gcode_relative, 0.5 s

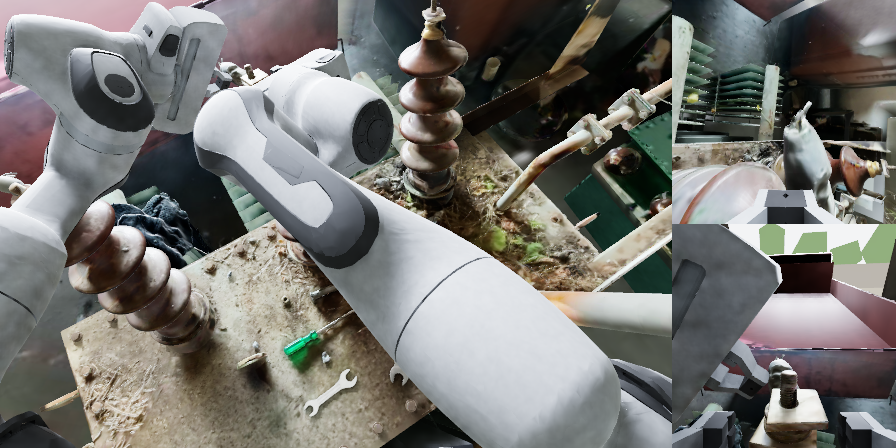R 670 17 504, 74 53 -42, 57 -82 -3, 56. L 709 87 474, 40 -65 -65, 35 -55 76, 0. Camera 211 -71 953, 41 -2 -91, -10 -100 -2

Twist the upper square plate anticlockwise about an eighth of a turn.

T1 G91 G1 X1.3 Y0.6 Z-0.5 A0.2 B0.1 C-0.1 S50.9
T2 G91 G1 X13.7 Y-14.4 Z-1.9 A0.3 B-0.1 C-5.3 S0.0
